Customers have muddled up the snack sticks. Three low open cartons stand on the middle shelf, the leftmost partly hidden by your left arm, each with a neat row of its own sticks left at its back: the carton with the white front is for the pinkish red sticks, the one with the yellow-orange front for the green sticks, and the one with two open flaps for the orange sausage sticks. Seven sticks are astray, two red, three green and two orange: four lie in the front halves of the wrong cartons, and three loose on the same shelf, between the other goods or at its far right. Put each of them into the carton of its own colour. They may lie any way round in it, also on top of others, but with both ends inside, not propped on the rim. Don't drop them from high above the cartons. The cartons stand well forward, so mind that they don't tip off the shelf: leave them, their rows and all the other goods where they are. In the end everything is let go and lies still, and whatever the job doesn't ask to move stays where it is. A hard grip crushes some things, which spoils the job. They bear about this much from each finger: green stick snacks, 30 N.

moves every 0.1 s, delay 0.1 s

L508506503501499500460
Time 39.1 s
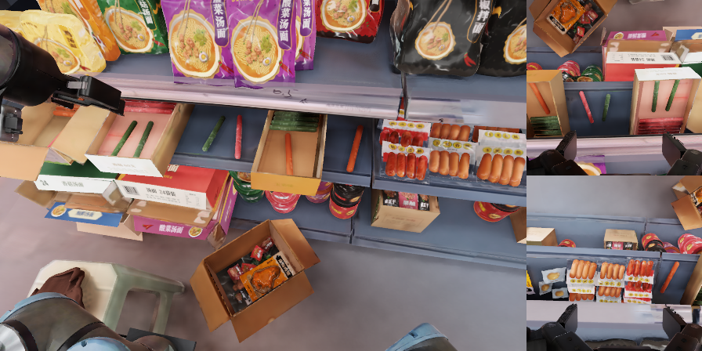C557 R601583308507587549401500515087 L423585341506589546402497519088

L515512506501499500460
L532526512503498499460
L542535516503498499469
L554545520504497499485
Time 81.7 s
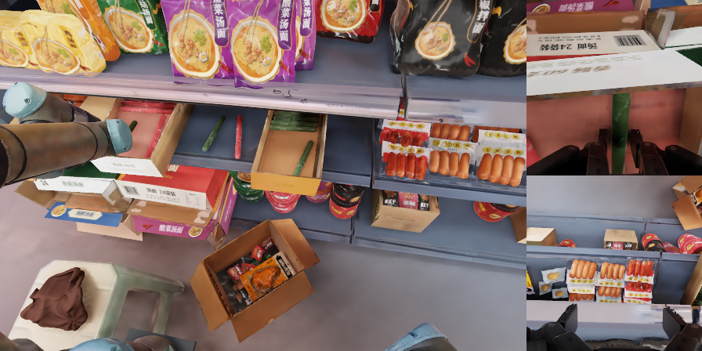C557 R601583308507587549401500515087 L373672395510592538403500525027

L499502501499500500489
L500501500499500500490
L499500500500500500490
L500501500
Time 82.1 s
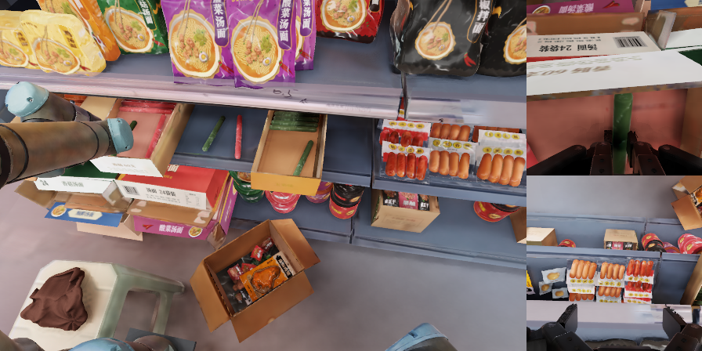C557 R601583308507587549401500515087 L373673395509593537403500525017

L500496501502500500500
L500491501503500499500
L500481501507500498500
L500473501510500497500
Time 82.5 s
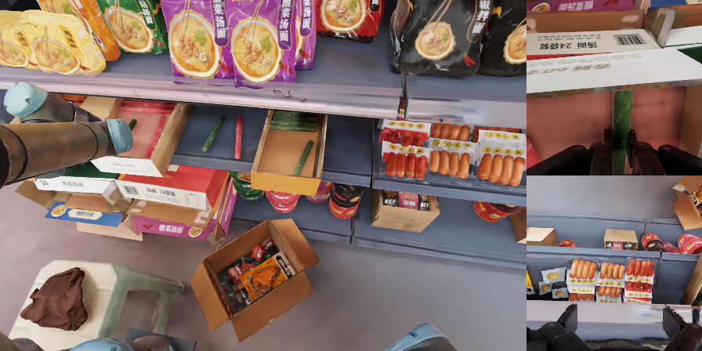C557 R601583308507587549401500515087 L373671396510592539403500525017

L500473501510500498500
L500477500509500498500
L499487500505500499500
L499494499
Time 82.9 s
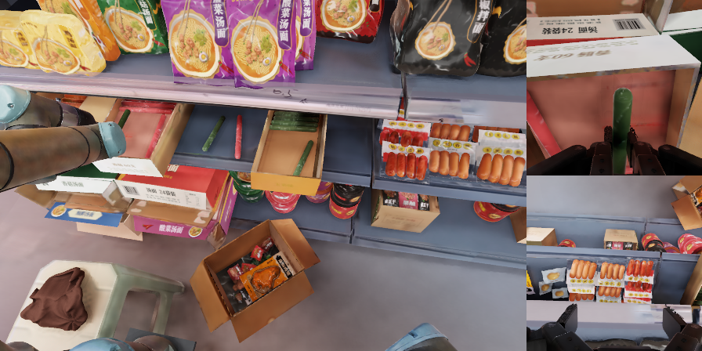C557 R601583308507587549401500515087 L373663396512586549403500525017

hold
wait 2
L500491500503500499500
L500483500506500499500
L513473497510500498500
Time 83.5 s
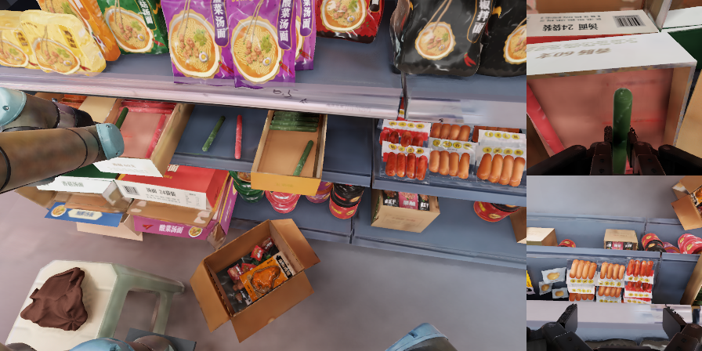C557 R601583308507587549401500515087 L373661396513585551403500525017

L524470494511500497500
L549474490510501497500
L563481488507501498500
L576491486504501499500
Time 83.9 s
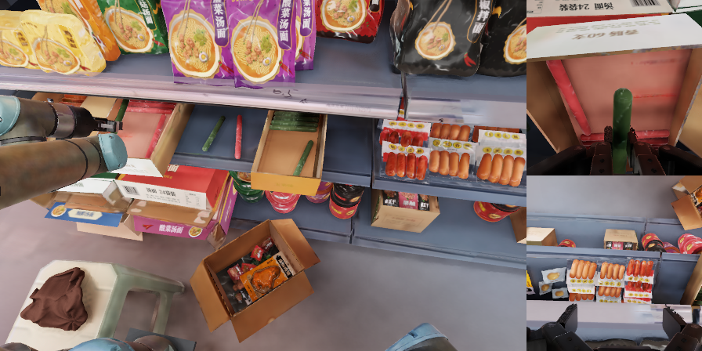C557 R601583308507587549401500515087 L384651394516577561403500525017

L576495486
L577499485
L577499485
L576500485
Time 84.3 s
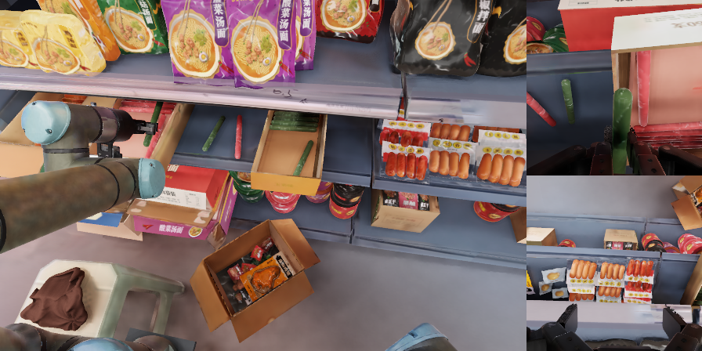C557 R601583308507587549401500515087 L412649388517576563403500526017

L577500486
L577500486500501500500
L577500486
L577501485
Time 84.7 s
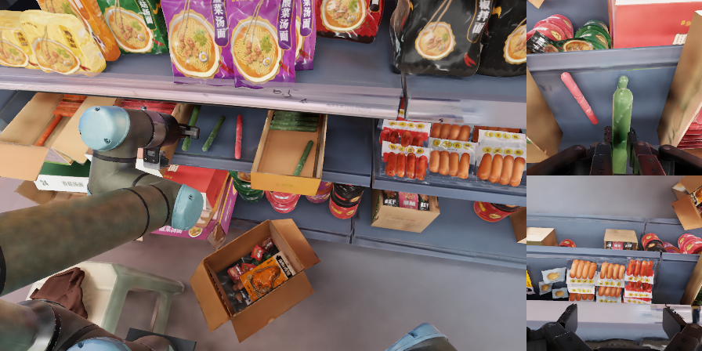C557 R601583308507587549401500515087 L441649383517576563404500527017

L577501485
L577501485
L576500485500501500500
L576504486499501500500
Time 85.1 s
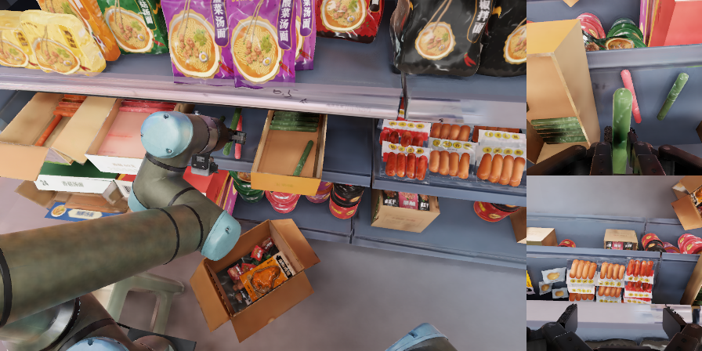C557 R601583308507587549401500515087 L469649377518576563404500527017

L576508487498501501500
L567519491495500502500
L557526494492501502500
L534540500488500503500
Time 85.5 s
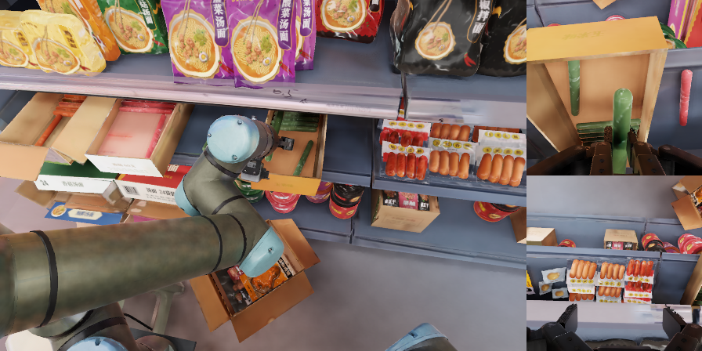C557 R601583308507587549401500515087 L495653373517578560404500528017

L519547504486500504500
L504551506485500505500
L502547505486500504500
L500536502489500503500
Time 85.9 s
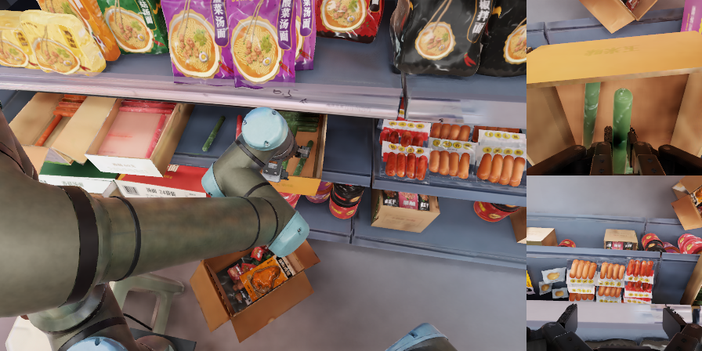C557 R601583308507587549401500515087 L502670374513588546404500528017

L501527500492500502500
L500517499495500502500
L500513500497500501500
L500506500499500501510
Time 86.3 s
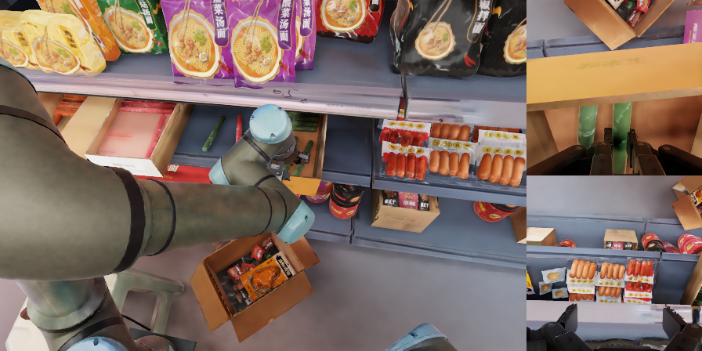C557 R601583308507587549401500515087 L502679374511592537404500529017

L500503500499500500510
L500500500500500500510
hold
hold
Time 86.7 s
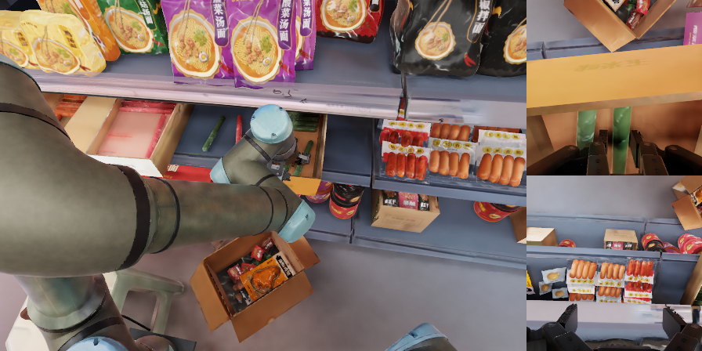C557 R601583308507587549401500515087 L502680374511593536404500528026

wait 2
L500495500501500500500
L500490501503500499500
L500478500506500498500
L500471500509500497500
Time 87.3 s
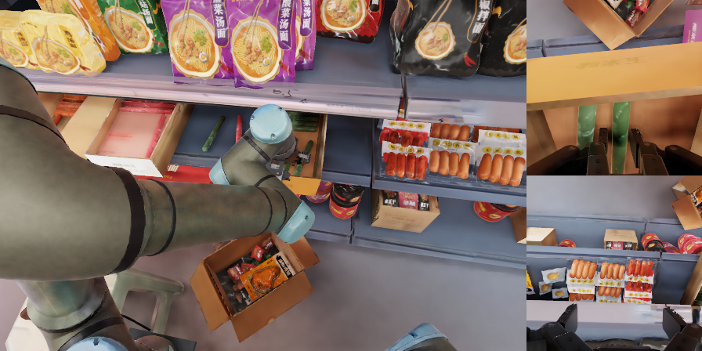C557 R601583308507587549401500515087 L502678374511592538404500528026

L500456497513500496514
L499449495516500495514
L491447495516498495514
L484454497514497496500
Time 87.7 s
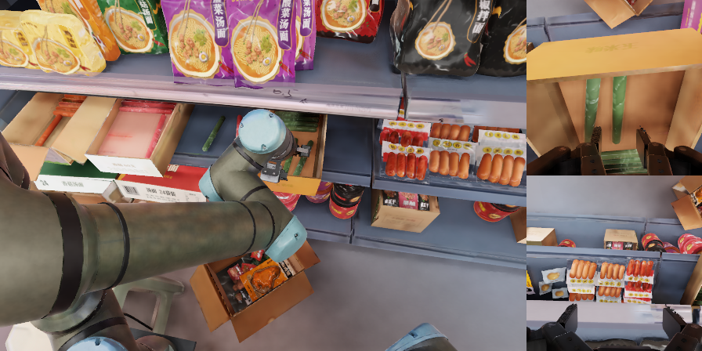C557 R601583308507587549401500515087 L501662373515584553404500528040

L465466503512493497500
L452475507510490498500
L438488513508486499500
L436495515505486499500
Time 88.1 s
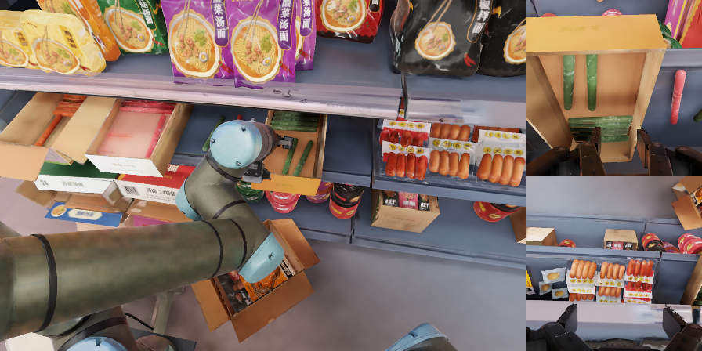C557 R601583308507587549401500515087 L488650374512574566402499519041

L439510521502487499500
L444519525500488499500
L461537531497492500500
L473546534494494500500
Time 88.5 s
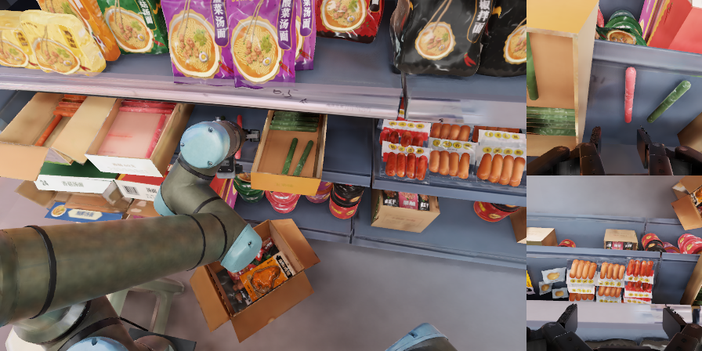C557 R601583308507587549401500515087 L467654382502572569400500503041

L489552535492498500500
L495551534492499500500
L500540525494500500500
L500529519495500500500
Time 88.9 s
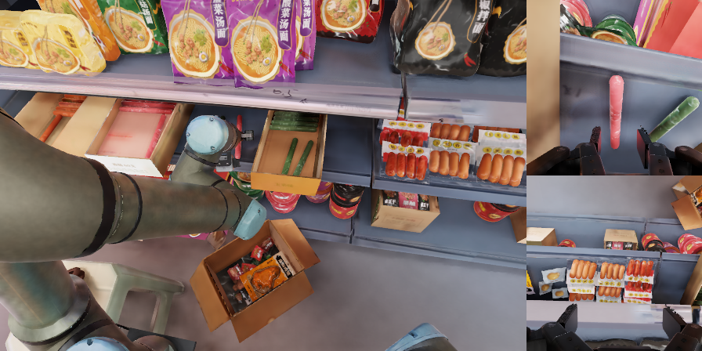C557 R601583308507587549401500515087 L462672394500578562400500500041

L500514508
L500507504
hold
hold
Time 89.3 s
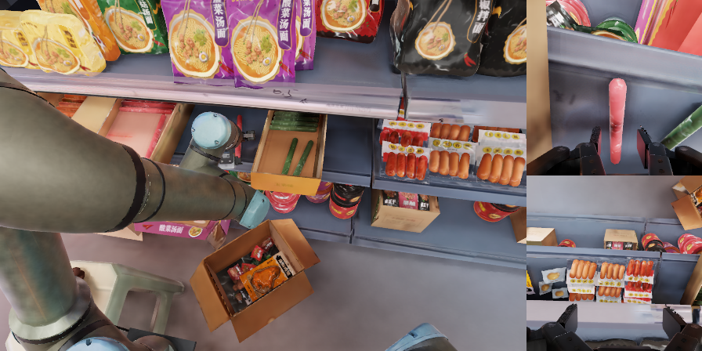C557 R601583308507587549401500515087 L462678398500580559400500500041

hold
L500507500499500500500
L501513501498499500500
L501517502497499500500
L501515502
L500512501498500500500
